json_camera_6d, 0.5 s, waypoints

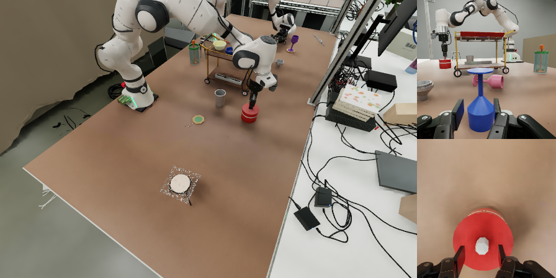R 240 -195 985, 0 59 81, -23 79 -57, 49. L 547 -834 1495, -69 59 -42, -72 -55 42, 44. Camera 780, -1 -60 -80
{"right": {"position": [0.240, -0.195, 0.985], "rotation": [0.972, 0.190, -0.135, -0.234, 0.786, -0.573], "gripper": 0.049}, "left": {"position": [0.547, -0.834, 1.495], "rotation": [-0.015, -0.598, -0.801, -0.723, -0.547, 0.422], "gripper": 0.044}}

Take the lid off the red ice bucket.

{"right": {"position": [0.243, -0.186, 0.995], "rotation": [0.971, 0.182, -0.153, -0.237, 0.783, -0.574], "gripper": 0.048}, "left": {"position": [0.546, -0.834, 1.495], "rotation": [-0.015, -0.598, -0.801, -0.723, -0.547, 0.422], "gripper": 0.044}}
